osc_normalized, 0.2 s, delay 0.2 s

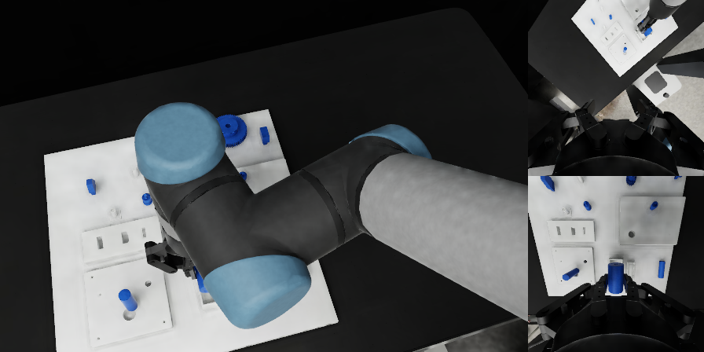R 415 -3 92, 0 0 -100, -4 -100 0, 31. L 326 249 324, 1 1 -100, -69 -73 -2, 85. Camera 149 6 757, 48 -16 -86, -30 -95 1

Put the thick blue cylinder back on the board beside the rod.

[-0.016, -0.335, -0.150, 0.000, -0.003, 0.003, 0.99, 0.000, 0.000, 0.000, 0.000, 0.000, 0.000, -1.00]
